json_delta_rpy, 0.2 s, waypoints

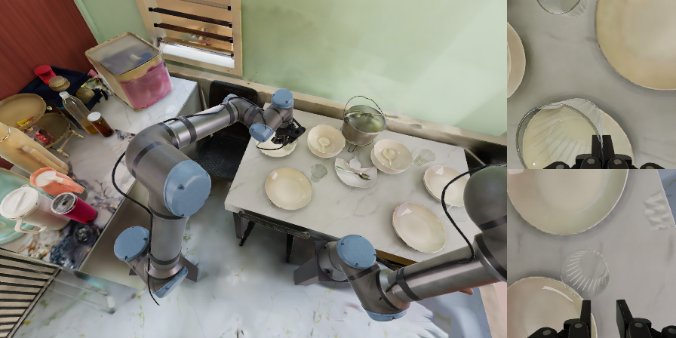R 179 -992 197, 13 17 -98, -57 -79 -21, 25. L 489 -159 194, 14 -16 -98, -65 73 -21, 4. Camera -174 -13 1019, 52 -1 -85, 3 -100 3

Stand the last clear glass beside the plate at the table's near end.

{"right": {"position": {"x": 0.0, "y": 0.1, "z": -0.1}}, "left": {"position": {"x": -10.2, "y": -58.1, "z": -34.7}, "rotation": {"roll": 0.4, "pitch": 0.5, "yaw": -4.8}, "grip": 0.01}}
